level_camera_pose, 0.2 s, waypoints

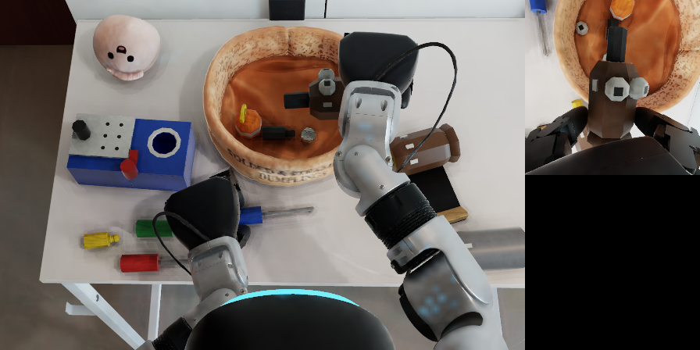R 94 733 426, -5 99 10, -8 -10 99, 48, tips -17 56 129, -18 113 126, -50 44 58. L -56 837 309, 29 93 22, -14 -19 97, 21, tips 8 70 122, 10 98 129, 46 41 54. Camera 849, -3 92 40, 100 3 0
R523683356495599510492490599048t500500500i500500500m500500500 L486709327529593522486481597021t500500500i500500500m500500500

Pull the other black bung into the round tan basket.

R523683356495599510492490599000 L486704327530593521486483598008
